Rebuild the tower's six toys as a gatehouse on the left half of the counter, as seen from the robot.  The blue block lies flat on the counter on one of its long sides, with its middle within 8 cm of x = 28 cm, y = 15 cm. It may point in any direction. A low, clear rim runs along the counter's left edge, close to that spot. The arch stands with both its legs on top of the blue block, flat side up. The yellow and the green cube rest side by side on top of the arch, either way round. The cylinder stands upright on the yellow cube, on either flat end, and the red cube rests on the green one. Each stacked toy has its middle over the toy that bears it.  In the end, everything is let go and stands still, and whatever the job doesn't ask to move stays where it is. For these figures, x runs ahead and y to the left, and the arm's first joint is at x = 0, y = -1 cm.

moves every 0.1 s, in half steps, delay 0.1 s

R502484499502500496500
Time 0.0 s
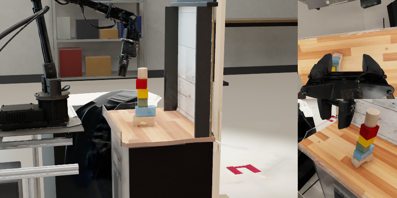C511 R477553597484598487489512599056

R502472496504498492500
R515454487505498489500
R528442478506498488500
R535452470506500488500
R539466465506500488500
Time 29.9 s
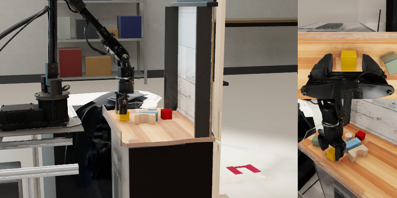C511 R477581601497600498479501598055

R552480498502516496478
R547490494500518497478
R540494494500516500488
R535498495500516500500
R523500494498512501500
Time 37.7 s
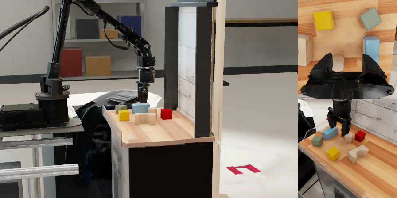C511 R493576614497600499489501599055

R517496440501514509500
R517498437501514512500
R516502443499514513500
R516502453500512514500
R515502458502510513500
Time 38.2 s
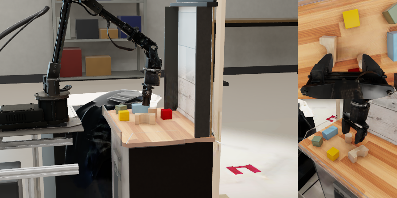C511 R496575600488599499498501600055

R516506464502510513500
R512506468501508516500
R509502482500506510500
R506504484500504510500
R506502484502502513500
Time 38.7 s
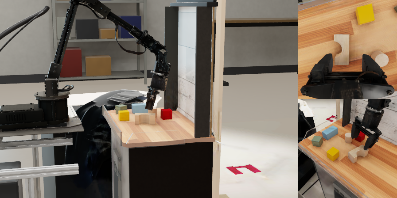C511 R499577593478597500503501600055

R506502484502502510500
R506506488501504509500
R503506491502502513500
R503504493502502510500
R500506497
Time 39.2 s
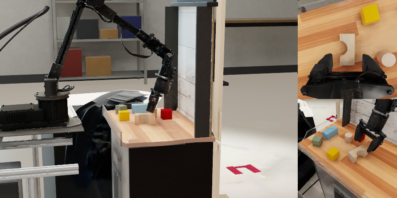C511 R499578590468595500504501600055

R497508502
R496506505
R496504505
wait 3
R501510502
R500522500
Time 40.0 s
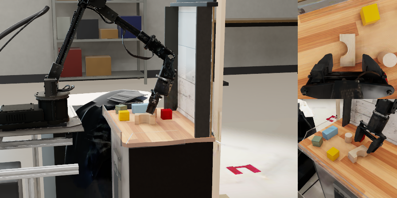C511 R499579590467594501505500600055

R500518500
R500516500
R500516500
R497516500
R497514500
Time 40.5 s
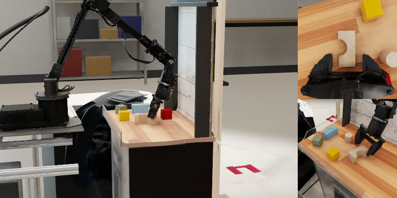C511 R500583590468595502505500600055

R497516500
R497512500
R497510500
R500510500
R497508500501498502460
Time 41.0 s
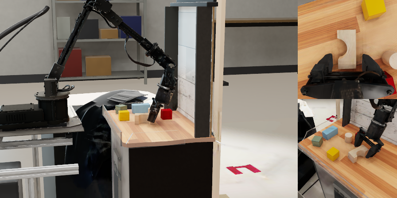C511 R500586590468595502506500600055

R497504500501498502460
R498502501500500500460
R498500501500500500472
R498500501500500500472
R499502498500500500472
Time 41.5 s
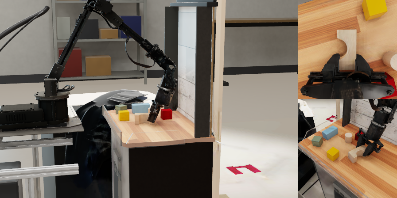C511 R500586590467594502505500600029

R499486498
R499470498
R502464499501496487490
R502466496500490476490
R504466492499480471490
R506472488499474471490
R507476485501470473490
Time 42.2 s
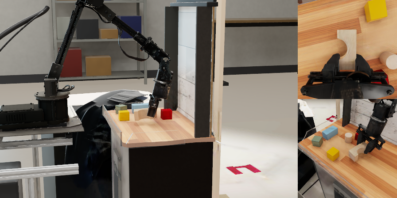C511 R500582590479598501498498600029

R509476484502466474490
R509478484503466476490
R507480483504468478490
R509482482504468478490
R510484479506470477490
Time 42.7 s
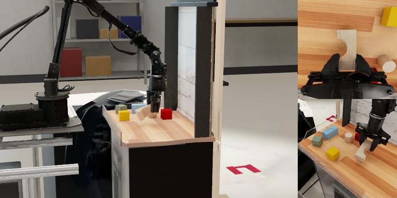C511 R502578587499600502466498594029

R508484480508472477490
R506486484511476478490
R507486483513476476490
R506488484516476477490
R506488481517480476490
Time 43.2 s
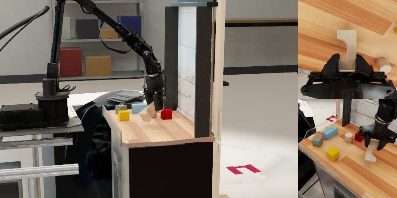C511 R504576584516598514440498580029

R506490481518482477490
R506490481520484476490
R505490479520484476490
R503492481523488477490
R503492481525490480490
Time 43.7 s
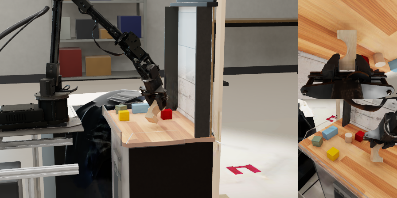C511 R506574582532587537424501565029

R500496483526490482490
R501498484528492481490
R500502486532494483490
R500502486532494483490
R499504484532496483490
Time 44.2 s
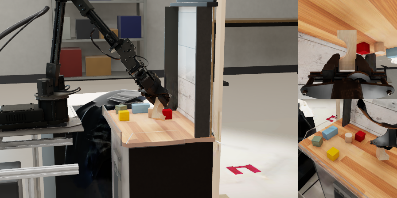C511 R508571580544567560417504556029

R500504486532498483490
R499506488533500484490
R499508491533500482490
R500512493525500487490
R500514493517502493490
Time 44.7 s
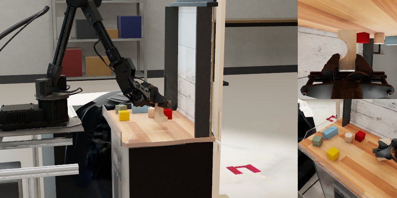C511 R508572578549540577415502553029

R500510500509502496490
R496510505
R497506507
R500502503
hold
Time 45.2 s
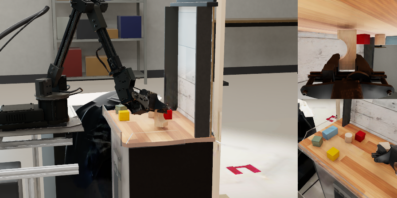C511 R508575578551535579416501554029

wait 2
R500502503
R500506503
R498508501
R500508500
R498506501502500499528
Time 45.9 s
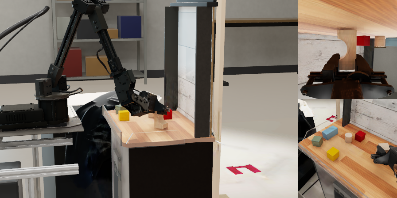C511 R508576578551534579416502554029

R500502500500500497528
R500500500500500500522
R498498501500500500505
hold
hold
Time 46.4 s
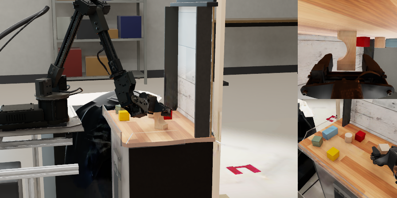C511 R508577578552534579416502554055

R501486502
R503472500
R502464499
R500460500
R498466501492498503500
R497476502486496507500
R497486502475494513500
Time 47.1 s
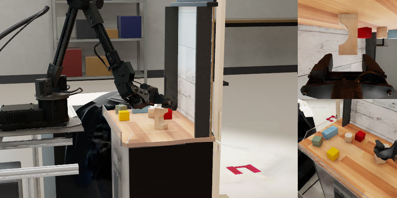C511 R508570578552535578417500556055

R497496502467494518500
R500494503465490517500
R500494503464488515500
R504492502463486514500
R505490504465482512500
